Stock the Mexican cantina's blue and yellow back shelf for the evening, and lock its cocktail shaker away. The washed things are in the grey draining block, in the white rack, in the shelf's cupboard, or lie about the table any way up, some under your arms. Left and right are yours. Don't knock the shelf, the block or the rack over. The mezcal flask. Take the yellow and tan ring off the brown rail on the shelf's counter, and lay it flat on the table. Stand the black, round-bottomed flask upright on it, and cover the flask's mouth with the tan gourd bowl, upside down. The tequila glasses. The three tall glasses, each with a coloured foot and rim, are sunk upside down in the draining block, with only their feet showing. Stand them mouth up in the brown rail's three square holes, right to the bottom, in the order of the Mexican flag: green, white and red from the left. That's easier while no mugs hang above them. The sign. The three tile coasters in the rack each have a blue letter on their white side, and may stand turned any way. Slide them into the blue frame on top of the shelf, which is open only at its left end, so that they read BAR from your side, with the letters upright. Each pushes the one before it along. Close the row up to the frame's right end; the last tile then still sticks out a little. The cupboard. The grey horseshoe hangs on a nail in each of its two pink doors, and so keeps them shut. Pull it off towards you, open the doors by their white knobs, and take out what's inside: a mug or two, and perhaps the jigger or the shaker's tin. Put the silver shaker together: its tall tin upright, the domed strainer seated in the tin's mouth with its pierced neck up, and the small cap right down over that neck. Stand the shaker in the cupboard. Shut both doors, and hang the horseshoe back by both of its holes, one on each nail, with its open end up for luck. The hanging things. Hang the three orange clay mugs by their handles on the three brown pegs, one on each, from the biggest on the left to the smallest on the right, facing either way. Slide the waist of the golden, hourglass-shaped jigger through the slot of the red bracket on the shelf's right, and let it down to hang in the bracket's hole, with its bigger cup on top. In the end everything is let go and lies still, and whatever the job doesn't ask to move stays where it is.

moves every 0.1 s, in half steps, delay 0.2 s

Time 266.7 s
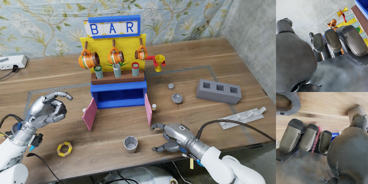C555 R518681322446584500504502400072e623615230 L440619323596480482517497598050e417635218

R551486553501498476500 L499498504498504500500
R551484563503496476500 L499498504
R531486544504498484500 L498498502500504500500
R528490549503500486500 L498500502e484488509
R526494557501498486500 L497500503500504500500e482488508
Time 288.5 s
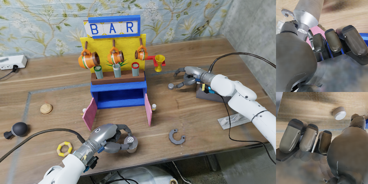C555 R547683400450587502486494401066e605618280 L488671316571571499494508599023e406624199

R490518500500500500493 L500500500500500500521
R481534502500500500493 L500500500500500498521
R474542498 L490490500500500498516
R476536499 L482484500
R484522500 L484486500
R490510500 L488488499
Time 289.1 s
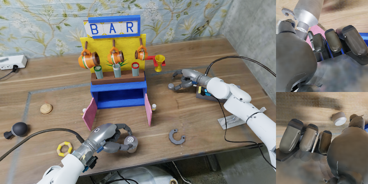C555 R543691400450587501486494401062e602620281 L486669317571570499493508599038e405623199

R494504501 L488486497
R494504501 L486486497
R492504500 L488488497
R494504501 L488490497
R494504501 L490488498
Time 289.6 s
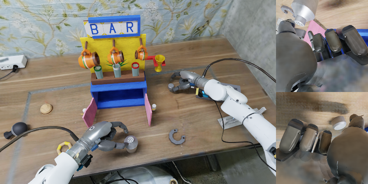C555 R543692400450587501486494401062e600621282 L483666317571570499493508599038e403621198

R494504501 L490488498
R494502499 L492492498
R494500499 L494496499
R496500499
R496500499
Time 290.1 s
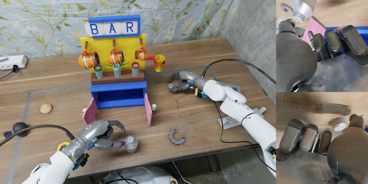C555 R542693401450587501486494401062e599621282 L481664317571570499493508599038e402619198

R496500499 L503500497
R496500499 L503502497
R496500499
hold
hold
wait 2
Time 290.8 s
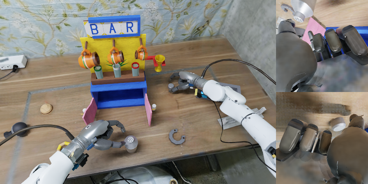C555 R542693400450587502486494401062e599621282 L481664316571570499494508599038e402619198

hold
R500500500500500500460
R500500500500500500460
R500500500500500500465
R500500500500500500472
R500500500500500500472
R500500500500500500472
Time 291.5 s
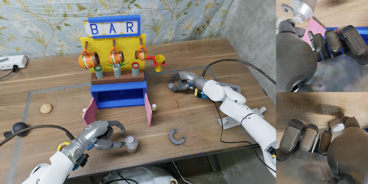C555 R542693400450587502486494401030e600621282 L481664316571570499494508599038e401618197

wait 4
R500472500 L490486481509508498500
R500446500 L480472463516518493500
R494426492502496500490 L470472460516518493500
R488424483502494500490 L468478468514514493500
R485436478502492500490 L477482474512512494500
R480442469502490500490 L485490486507508497500
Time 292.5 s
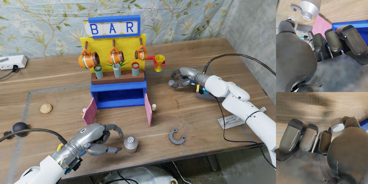C555 R540682399450587500488494401030e604619280 L478658309575567498506496600038e399614196

R478444460500490500490 L491494494
R473442455500488500490 L493494496502502498500
R482460471500492500490 L494494499
R480464469500492500490 L496496499502502498500
R477462458500492500490 L497494497
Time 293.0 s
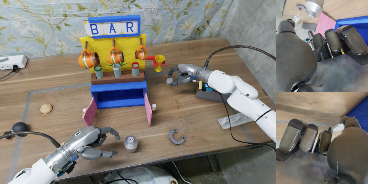C555 R535669390450586497497494400030e611615276 L476657306576565497511493599038e397612195

R468452450502488500490 L495492497502502498500
R479468465500492498490 L496494499
R478476462500494498490 L496496499502502498500
R472476451500494500490 L495494497
R461470438500490500490 L495494497502502498500
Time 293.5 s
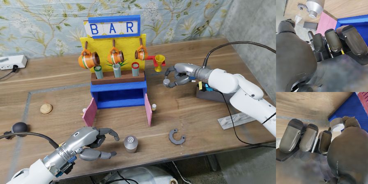C555 R529661380451587493504494400030e615613272 L475656305576565496513491599038e397612196

R476480460500494500490 L496496499
R475484457500494500490 L496496499502502498500
R471486446 L497492497
R460480433500494500490 L497492497502502498500
R471486454 L496494499
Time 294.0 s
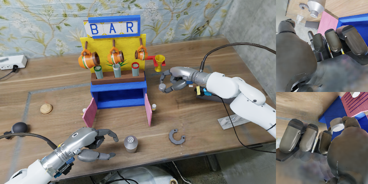C555 R522657369451587491508494401030e618611268 L475655304577564496514489598038e397612196

R473488457500494500490 L496496499502502498500
R471486448500494500490 L494494499
R459482435500492500490e513488489 L495494497504502499500
R473488457e510488494 L496494499
R473488455500496500490 L496496499
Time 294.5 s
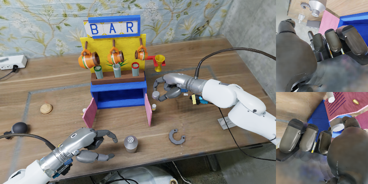C555 R514653356451587488513494401030e620611265 L474654302577563496516487598038e396611196

R470488444500496500490 L497494497502502500500
R458484431500492500490 L497494495502504498500
R473488457 L496496499
R473494455500494500490 L496496499
R468498443498492498490 L497492497502502498500
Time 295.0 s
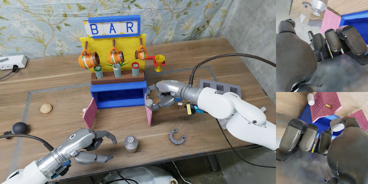C555 R507650345451586487517495402030e622610263 L473654301578563495518485597038e396611196

R457498429498490500490 L495492495
R472498453500494500490 L496494499
R473510455500492500490 L496494499502502498500
R469522448500488500490 L497494497
R460528433498484502490 L494494499504502499500
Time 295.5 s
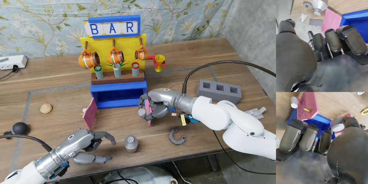C555 R499651333453587484524495403030e621611262 L473653300578562495520484597038e396611196

R471518454498490502490 L496494499
R476522460498490500490 L496494499
R476526460500488500490 L496494499502502498500
R473532455498488500490 L497494497
R479530466498492500490 L496496501
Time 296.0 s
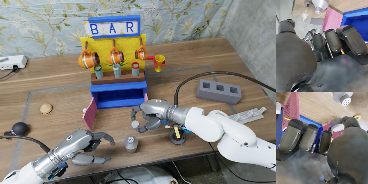C555 R493656322455587479533495406030e620613261 L472652299578562495521482596038e396611196

R485520476498494500490 L498494500
R493520486 L498494500502502498500
R497520493 L498494498
R499520496 L498496502
R497518493 L498496500
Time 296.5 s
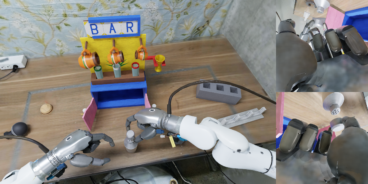C555 R490661318456587477537494407030e619615261 L472651298579561494522481596038e396611197

R499518496 L498496500502502500500
R499518494500498500490 L498496500
R499518496 L498498502
R499514496 L498498500
R500508498
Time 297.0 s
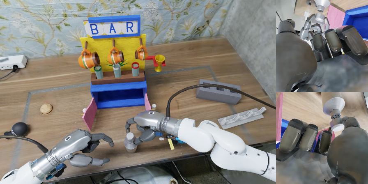C555 R489665317456587477537494407030e618616260 L472650298579561494523480595038e396611197

hold
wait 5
R500500498
R503498497502500500490
R502504498
R500510498
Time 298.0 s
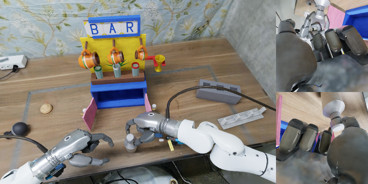C555 R490666316456587477537495407030e618616260 L471650298579561494523480595038e396610197

R500512500
R498514498
R498514498
R500512498
R500512500
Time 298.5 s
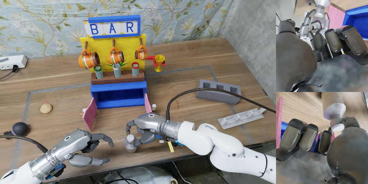C555 R490669316456587478537495407030e618616259 L471650298579561494523480595038e396610197

R500514500
R498514498
R498508498
R502506498
R500500500
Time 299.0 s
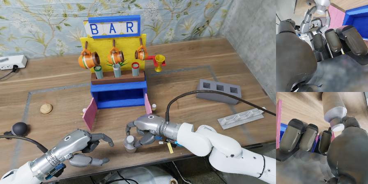C555 R489671316456587478538496407030e618617259 L471650298579561494523480595038e396610197

hold
hold
hold
hold
R500500500500500500521 L505522513493488494540
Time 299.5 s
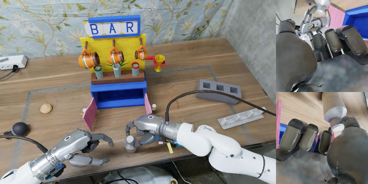C555 R489671316456587478537495407030e618617259 L471650298579561494523480595038e396611196

R500500500502500500521 L511542525488476491540
R509482504502500500518 L518556527482472490525
R517466506 L521552525482472490508
R531448517499500506500 L519546525484472490500
R538440523496502509500 L518544521483476492500
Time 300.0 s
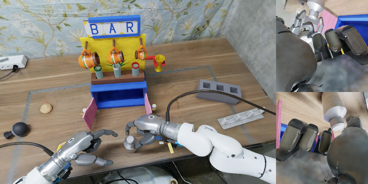C555 R491668316456587478537495407046e620615259 L473659304583556503504489599081e401616193

R535450525498502508500 L513534513487482493500
R538450523497502514500 L508520508495490497500
R546448523491504521500 L505512505497494497500
R553458531492506517500e519480463 L503508505
R553458531490506518500e510500457 L503508505498494498500
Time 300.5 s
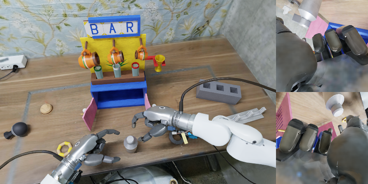C555 R499655320445578472537493407046e626606256 L476666308584553510490498599082e407620189

R551452526486506524500 L503508507498494500500
R551456530489508520500 L505508503496496499500
R551458528490506518500 L505508503496496499500
R552452524489506522500 L505510503497494497500
R549456528489506520500 L503510503
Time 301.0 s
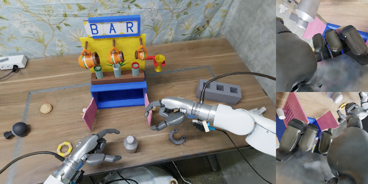C555 R511642325429562466535489407046e628604248 L476668309584552512485500599082e409622188

R550456526489506520500 L503510503498496500500
R551450526489506522500 L503510505496496499500
R548456525489506520500 L505508505497496497500
R548456525490506518500 L505508503498496498500
R550452526489506522500 L503510505498494500500
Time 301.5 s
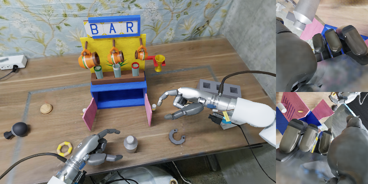C555 R521632330419545463534485407046e628605244 L477670310585551514483503598082e410623187

R548454525489506520500 L501510506498494500500
R548456523489506520500 L503508503497496497500
R550450524489506522500 L505508505496496499500
R548456523490506518500 L503510505496496499500
R548456523490506518500 L505508503498496498500
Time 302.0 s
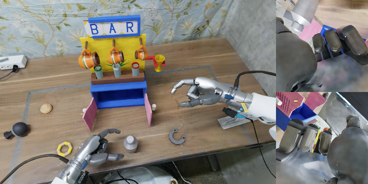C555 R532620335411524462534480408046e628607241 L477672311585551516478505597082e412624187

R550452524487506522500 L505510503498494498500
R546458523489506520500 L503512505496494499500
R546456523489506520500 L503510503
R546452523489506520500 L503508503498496500500
R544456522490506518500 L503508505498496500500
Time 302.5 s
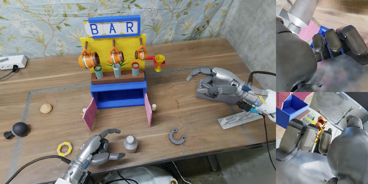C555 R543608340407503464534476409046e627608240 L478674312585550518475508596082e414626186

R527474515493504511500 L503506503
R522480511496502509500 L503504503498498498500
R522476509495502511500 L503504503
R524476512496504509500 L501504504498496500500
R521480509496502507500 L499504504
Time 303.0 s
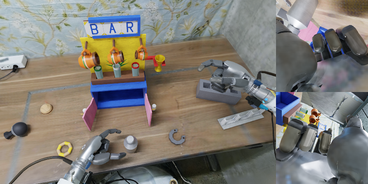C555 R550601343406489467535474410046e627609239 L479675313585550519473509596082e415626186

R517484508497502505500 L502502500
R515488507497502505500 L502504500
R513486507 L502504500
R513488507497502503500 L502504502
R513486507499502506500 L502502502498498500500
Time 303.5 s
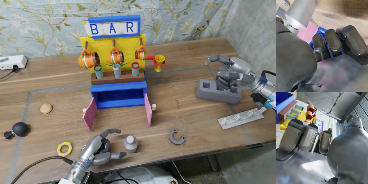C555 R554597345407483468536473411046e627609239 L479676313584550520472510595082e416627186

R509490504
R505496503
R504496501
R504498501
hold
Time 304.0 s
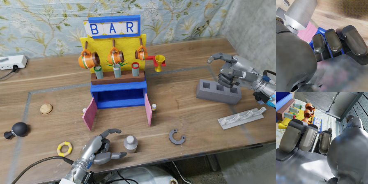C555 R555596345407481469535473410046e627609239 L479676313584550520471511595082e416627186

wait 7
L514510503
L525516506
L527516506
L521512507
L517512506
L513510505
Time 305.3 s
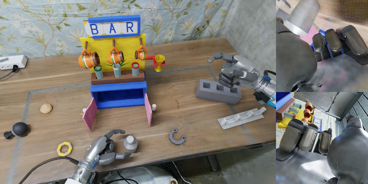C555 R555596345407481469535473410046e627609239 L484679314585550520471511595082e419629187

L511508505
L507506504
L507506504
L509506504
L511506507
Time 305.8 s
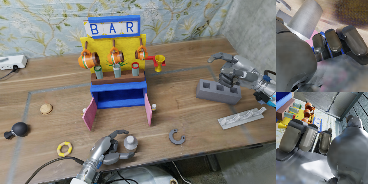C555 R555596345407481469535473410046e627609239 L487681315585550520471511595082e421631188

L505504505
hold
hold
hold
hold
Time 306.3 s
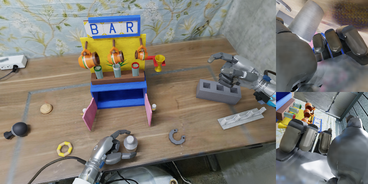C555 R555596345407481469535473410046e627609239 L488682315585550520471511595082e422632189

hold
hold
L500500500502500500460
L500500500502500500460
L502500498500500500460
L500500500500500500460
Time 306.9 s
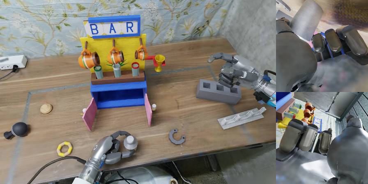C555 R555596345407481469535473410046e627609239 L488681315584550521471510595053e422632189

L500500500500500500460
L500502500500500500460
hold
hold
hold
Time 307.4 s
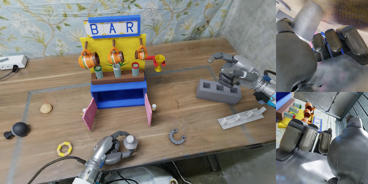C555 R555596345407481469535473410046e627608238 L488681315584550521471510595053e421631188

hold
R492514488495506485481 L500474498
R487528475493512470481 L500448498
R482532461494510464492 L499434524500490498490
R482530461494510464500 L495442548502480498490
R485528468496510464500 L496466563502472498490
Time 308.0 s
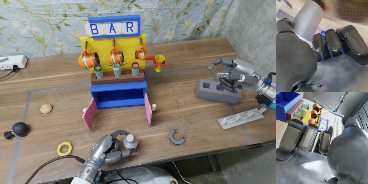C555 R553601342403496476524465409028e629604232 L487675317583551522468511594053e423632188

R486526470499508467500 L496486569503468497490
R489518477501506478500 L502494554501476496490
R488520481501506476500 L502496556500476498490
R488524483503506470500 L495498567500472498490
R487516485503504476500 L500494555501478496490
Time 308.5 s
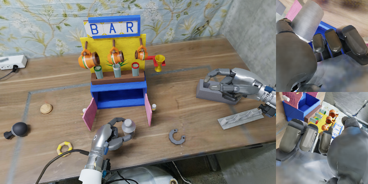C555 R551609336404524484505460408028e632595221 L485673333574550544444511582053e434637190

R489520487508504475500 L503494530500490498490
R488528489511506468500 L501496513502496500490
R485528493514504466500 L500496508
R485526494516502467500 L500494508500496498490
R487526501520500468500 L502492509
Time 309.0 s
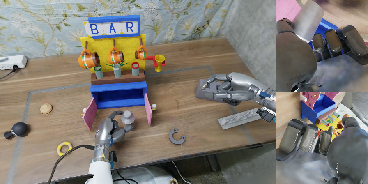C555 R549615335413549493491470405028e633591218 L485674339571550550437511577053e440640194

R487524503522498468500 L502492509
R487524505523496470500 L500492508502498500490
R487526505523496470500 L498494508
R487526505521496470500 L500494508502496498490
R487526505521496470500 L500494508
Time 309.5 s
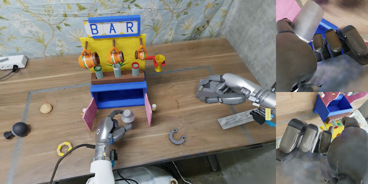C555 R549621337429571504486492401028e634588218 L485673340570550551436512576053e442641195

R486526507523496472500 L502494509
R487528505521496472500 L500494508502498500490
R487530505521496470500 L500494508502496500490
R487528505523496470500 L501494506
R485530505521496472500 L500494508500498500490
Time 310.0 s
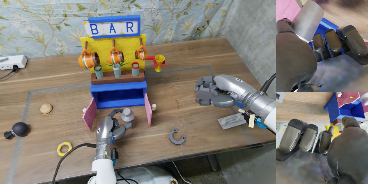C555 R548627341451585520489517402028e635585222 L484674342568550553434511574053e443642196

R487532503521496472500 L500494510500496500490
R487532503521496472500 L502494509
R487534503519496471500 L503494507
R487534503521496472500 L498494508502498498490
R487532503521496472500 L500492510502496498490
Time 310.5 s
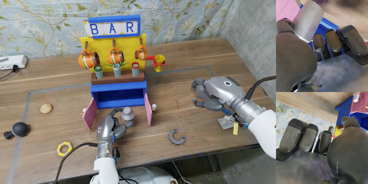C555 R547633345474589538499539408028e636582231 L485674343567550554432512573053e445642198

R487536503519496471500 L500494508
R490536506521498470500e492506562 L500494508500498500490
R492538506521498470500e487510567 L500494508500496500490
R493542505519498471500 L502492509
R494538507521496470500 L502492509
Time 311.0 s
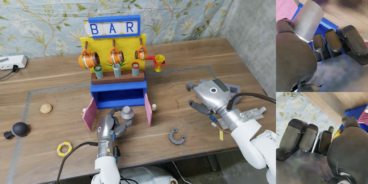C555 R545638348496582557514557419028e635581244 L484674345565550556430512571053e446642199

R494536507522494468500 L498494508502498498490
R496540509524496468500 L498494508502496498490
R495538513528494465500e488602471 L500494508
R491542514531490464500e484606453 L502494509502498500490
R489552512526490467500e481590459 L500494508502496500490
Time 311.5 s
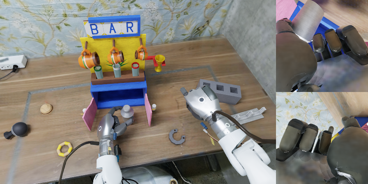C555 R544643350511567573532567433028e632589252 L484674347565550558429512569053e448643200

R493546511521488472500 L500494508
R495534511522486476500 L500494508
R491530510524484477500e487532485 L498494508500498500490
R492532508522482476500e487530485 L500494508500496498490
R492530508522480476500 L502494509
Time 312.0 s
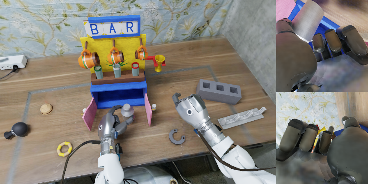C555 R540651352515545588557569455028e629604246 L484674348563550559427512568053e449643201

R494524509522478476500 L500494508502498500490
R490524508519476478500 L498494508502496500490
R488524506519474480500 L500492508
R488522506519472480500 L502494509
R488524506519472480500 L500494510502498500490
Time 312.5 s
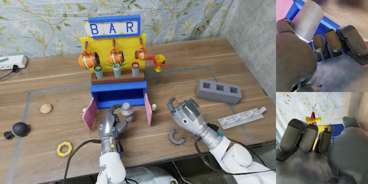C555 R537657353502525597576562482028e627608247 L484674349562550561425512566053e451643202

R486522507519472480500e489514512 L500494508502496498490
R488520508517472481500 L500494508
R490518510519472482500 L500494508500498500490
R490514510521472482500 L500494508500496500490
R486520507519472482500 L502492509
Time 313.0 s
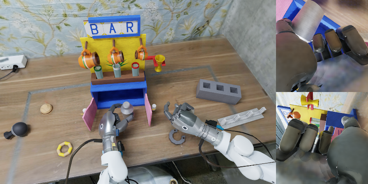C555 R533662354479511597586549513028e624611251 L483675351560550562424512564053e452644204

R486518509519472482500 L502492509
R486516509519472482500 L498494508502498498490
R488516509519472480500 L500494508
R485514511519472482500 L500494508502496498490
R485514511519472482500 L500492510
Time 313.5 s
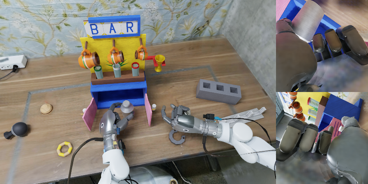C555 R529668354453501588585528545028e619615259 L483675353559550564422512562053e454644205

R485514511519472482500 L500494508500498500490
R485512511519472482500 L498496508500498500490
R483512511521472482500e473494564 L500494508502496500490
R483512511521470482500e472490567 L500494508
R485516505517470481500 L502494509
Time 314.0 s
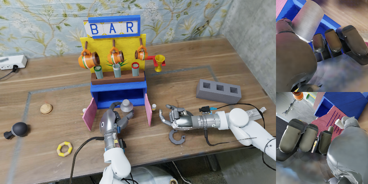C555 R525672355434497575575508566028e614617269 L483675354557550565421511560053e455644206

R486512507513478487500 L500494508500498498490
R487510503513480489500 L501492506
R488514499511480486500 L499494506
R490514500511480486500 L499494506502498500490
R491512502511480488500 L499494506
